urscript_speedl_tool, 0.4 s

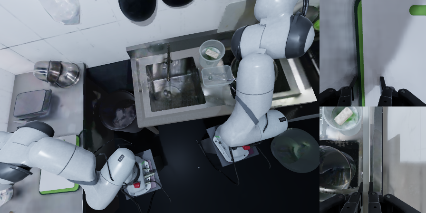R 480 703 774, -17 98 7, -14 -9 99, 10. L -923 998 -87, 11 99 1, 99 -11 11, 42. Camera 1024, -12 96 27, 99 12 0

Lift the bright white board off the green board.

speedl(in_tool([-0.002, 0.001, 0.022, 0.03, 0.01, 0.01]), a=5) # right
rq_move(254) # right
speedl(in_tool([0.000, 0.000, 0.000, 0.00, 0.00, 0.00]), a=5) # left
rq_move(135) # left
